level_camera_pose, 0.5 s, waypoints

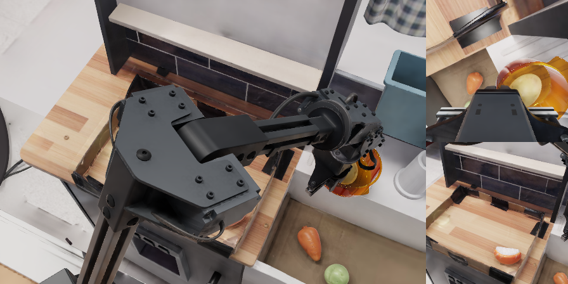R 165 581 271, 4 100 3, 77 -5 63, 4. Camera 751, 0 87 50, 100 0 0
R541645318504600503577495563004

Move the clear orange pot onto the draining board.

R542646322505600504576494564000
